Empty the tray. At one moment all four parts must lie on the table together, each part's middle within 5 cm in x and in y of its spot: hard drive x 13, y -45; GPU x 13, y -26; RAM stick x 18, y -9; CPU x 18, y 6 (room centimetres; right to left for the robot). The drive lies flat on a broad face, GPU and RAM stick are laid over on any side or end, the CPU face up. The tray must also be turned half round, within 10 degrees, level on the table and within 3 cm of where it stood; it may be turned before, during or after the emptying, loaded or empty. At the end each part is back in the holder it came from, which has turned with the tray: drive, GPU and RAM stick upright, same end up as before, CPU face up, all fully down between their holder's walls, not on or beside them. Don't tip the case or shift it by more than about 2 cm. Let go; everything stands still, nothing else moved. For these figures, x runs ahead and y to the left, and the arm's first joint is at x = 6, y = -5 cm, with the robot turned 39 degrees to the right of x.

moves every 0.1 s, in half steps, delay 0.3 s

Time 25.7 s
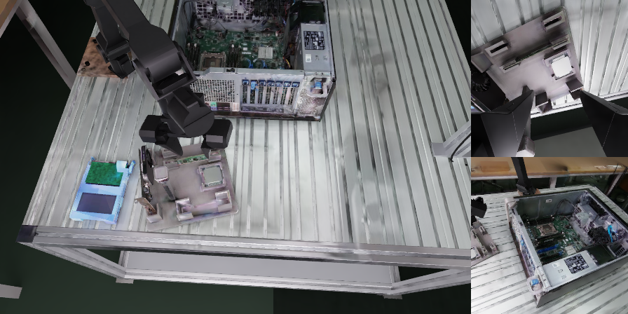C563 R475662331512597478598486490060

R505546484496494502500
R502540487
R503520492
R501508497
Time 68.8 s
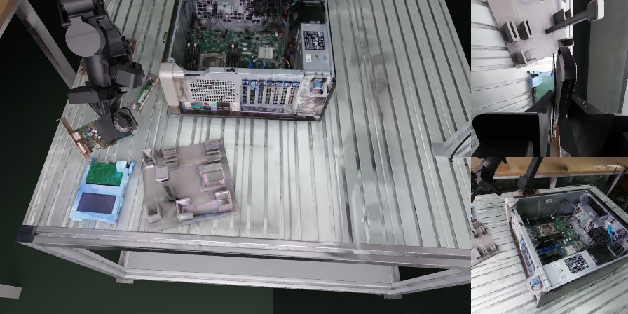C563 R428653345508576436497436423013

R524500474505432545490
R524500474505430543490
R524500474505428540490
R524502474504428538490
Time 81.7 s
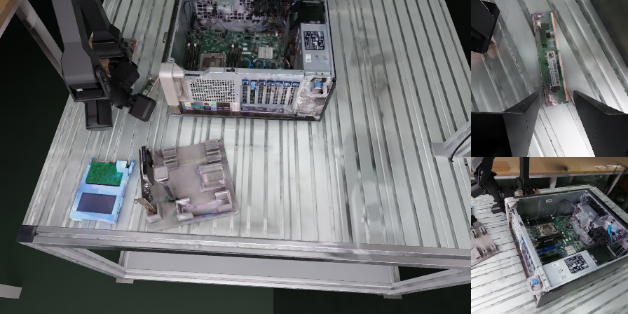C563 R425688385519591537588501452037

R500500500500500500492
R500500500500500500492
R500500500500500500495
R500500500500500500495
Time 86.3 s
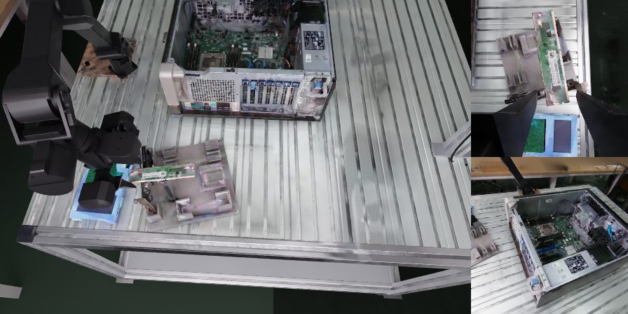C563 R446652314540592498493501400050

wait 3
R496482500
R489464501
R486452491491500500500
R491448478482500500500
R503468485473502505500
R512486498466502509500
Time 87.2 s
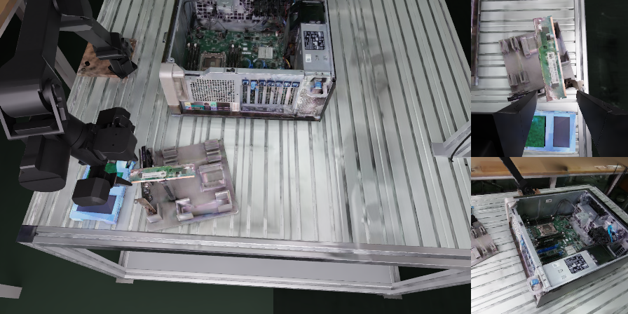C563 R444647314540591497493500400050

R520498508464502505500
R519504510466504500500
R517506516464504496495
R520506517463506495495
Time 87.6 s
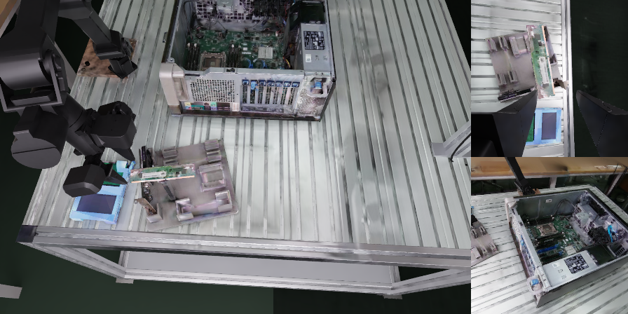C563 R445642312537591480493481402050

R522506520460506494493
R523508522460506492500
R520510521460504492494
R517508520460504492500
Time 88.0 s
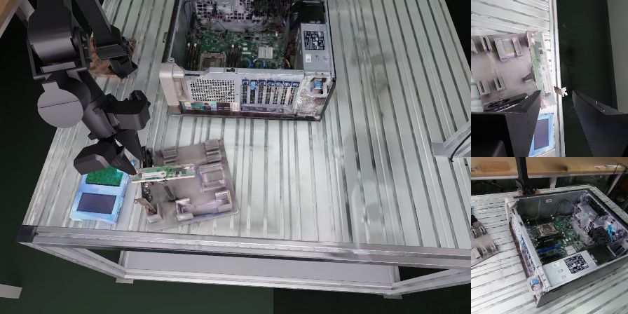C563 R449643315538582456489457410043

R516508521461504491495
R516508521463504490500
R516508521465506485500
R518506522467506481500
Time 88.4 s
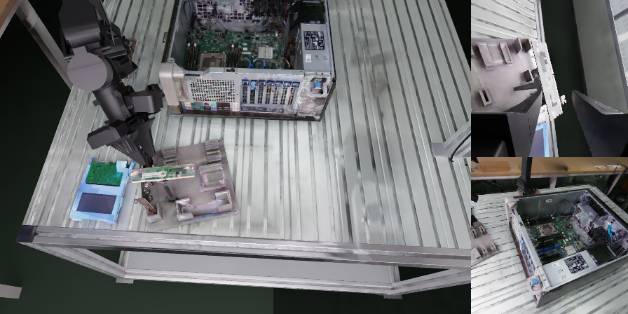C563 R453645320541564435483435426037

R517506523471508479500
R517506523473506478500
R513506520469500492500
R509508518463492506500
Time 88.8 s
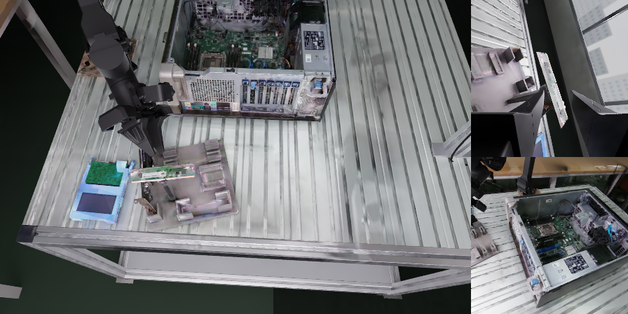C563 R457646324543542420473422444033

R502510512453486531500
R500510509446482547500
R506514494454486545500
R512516480466492534500
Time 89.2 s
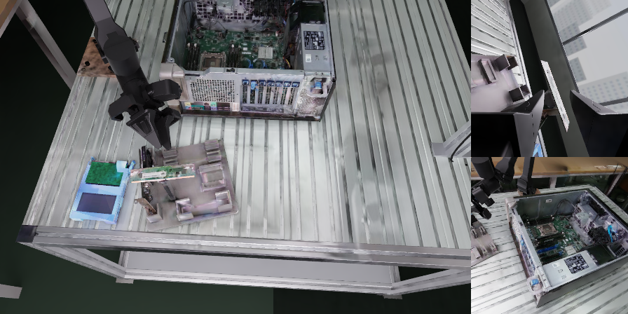C563 R459647328546521414472411463033

R517514473483496516500
R518512470494498506500
R511508483
R503502494
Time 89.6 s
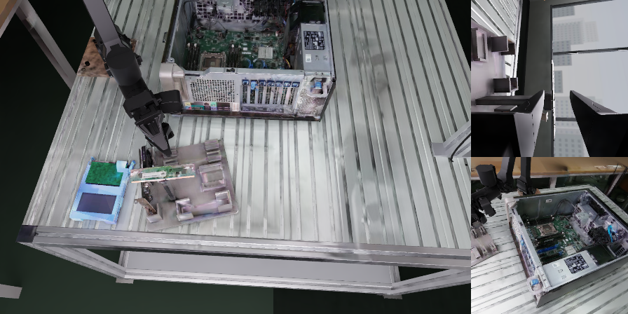C563 R461650326550509414499401489033

hold
hold
R502500495
R504500491
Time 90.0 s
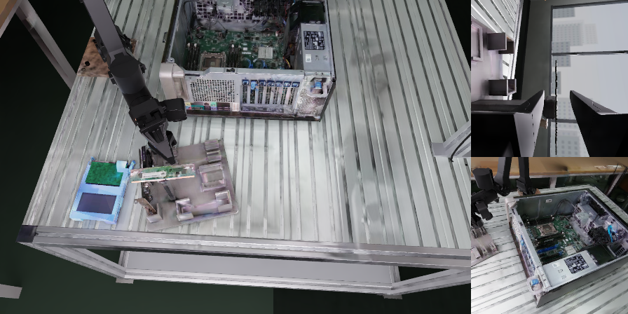C563 R462651323550509414500400490033

R505500488
R508502489
R506500490
R506500490
R503500494
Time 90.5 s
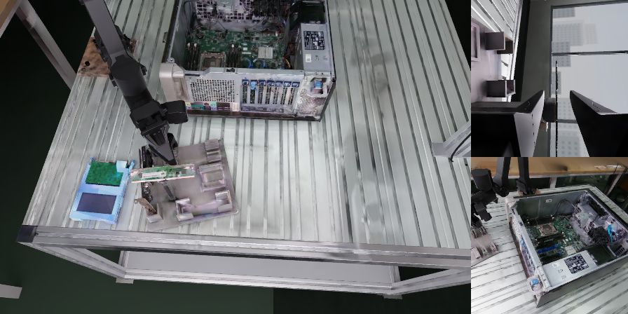C563 R463652321550509414500400490033

R503498492
R503500492
R504500491
R505500493
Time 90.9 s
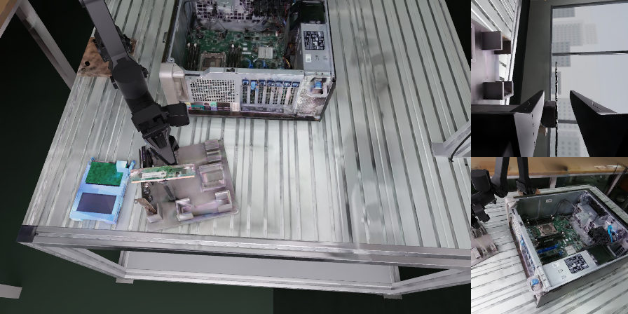C563 R464652320550509414500400490033

R505498493
R505500493
R504500491
R504502491
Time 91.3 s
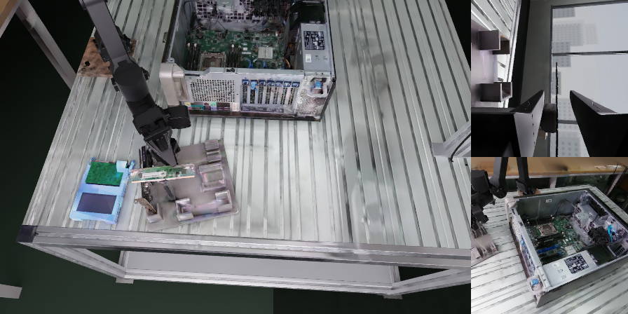C563 R465652318550509414500400490033

R505500493
R501498497
hold
R500500500500500500492
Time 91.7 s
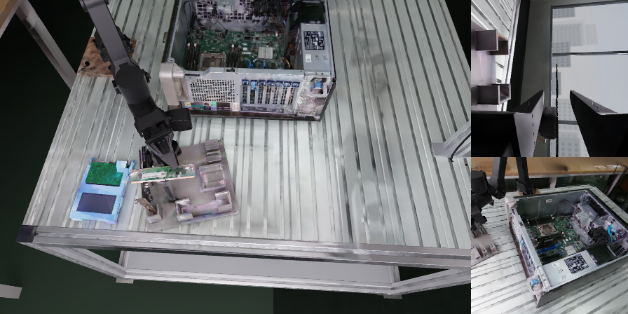C563 R466652317550509414500400490033

R502500499500500500492
R500500500500500500485
R501500502500498500488
R500500500500500500487
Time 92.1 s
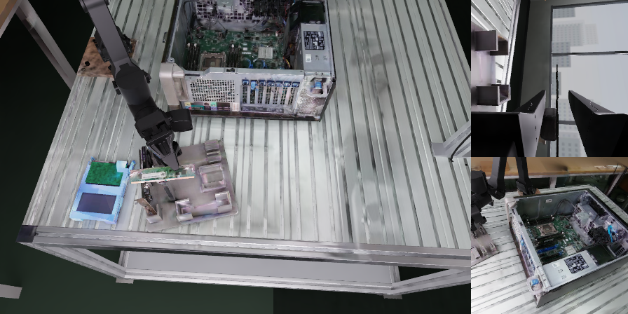C563 R466652316551509414500400490025

R499500498500500500496
hold
hold
hold
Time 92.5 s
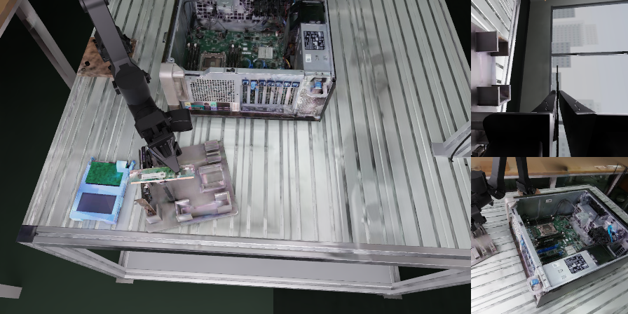C563 R466652316551509414500400490004

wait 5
R501482502
R501466502
R507456505508502498499
R512458510516504496499
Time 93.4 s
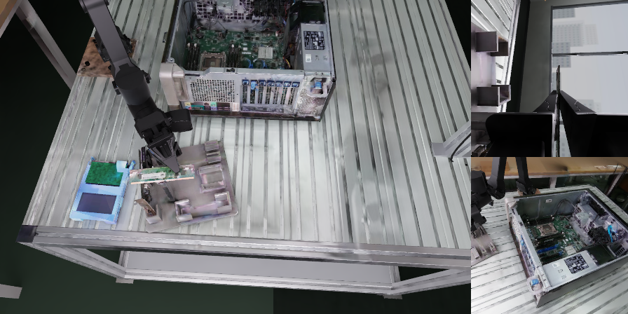C563 R466651316551509414500401490002

R516466517528508490499
R516472521535510486499
R516480526546516476499
R513484529553520467499
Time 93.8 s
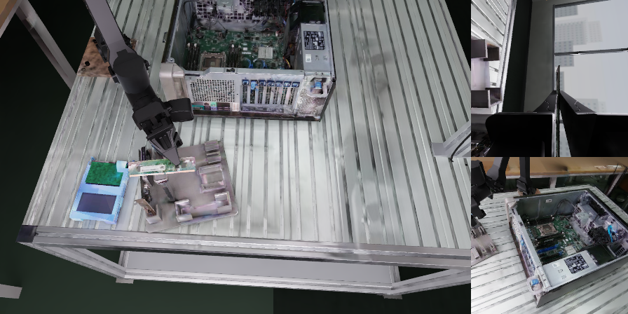C563 R468644317549515414499402482002

R510496524561532452499
R508506519566542440499
R506516511567554435499
R506520506565558434499
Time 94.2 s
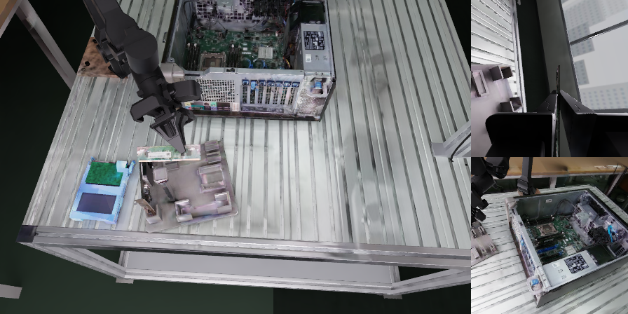C563 R471641322543535417477415453002

R505530502560564439499
R501536502559570444499
R496542505556578457499
R491548509556580466499
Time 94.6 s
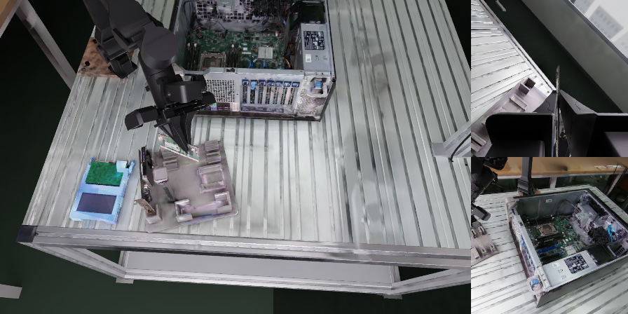C563 R472644325532555423428462443002

R484548517552584475499
R480544522551586480499
R476540528550588483499
R475538529551588485499
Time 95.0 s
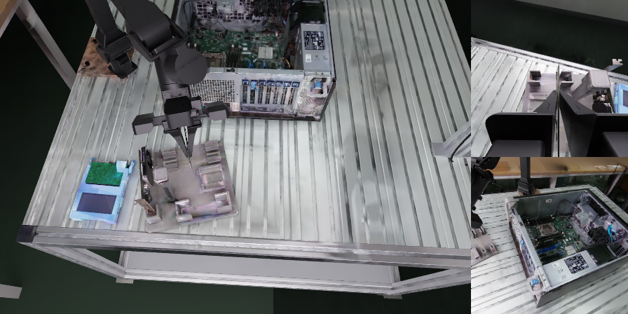C563 R471653327511577437401502485002

R475534529540594490499
R475530529531600499499
R476526526512602510499
R475522525498602522499
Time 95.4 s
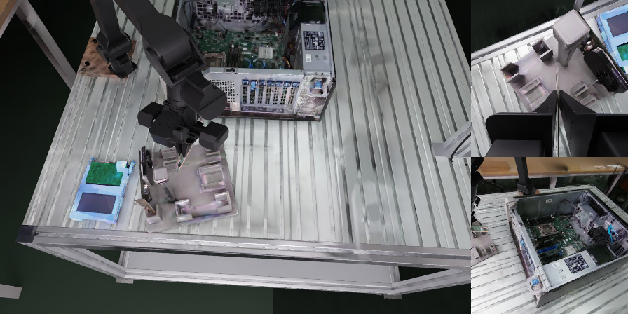C563 R467661332489594466412507548002

R481532519493578517499
R487540514493554508499
R496542505497524495499
R501536502501508488499
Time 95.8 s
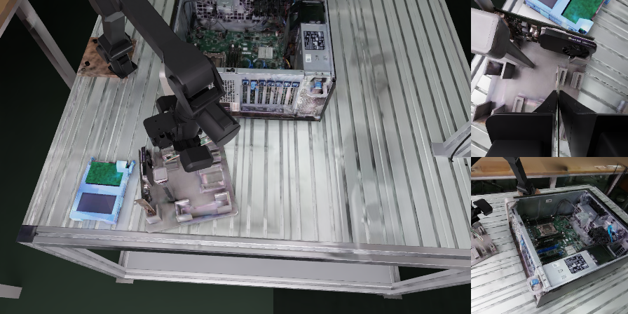C563 R462667337466593488463498593002

R501520502503498492499
R500506500
hold
hold
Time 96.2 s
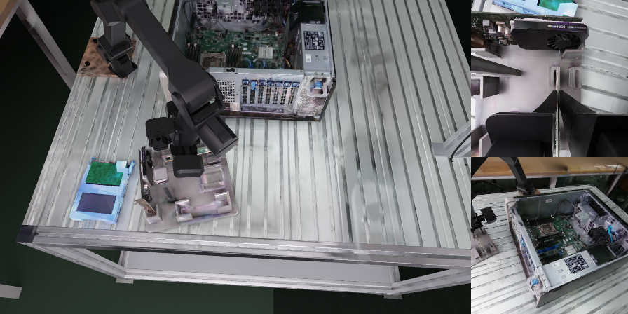C563 R461674338466594493479500598002

hold
R501502502
R501506502
R502508504
R503508501
R501510502
R501510502
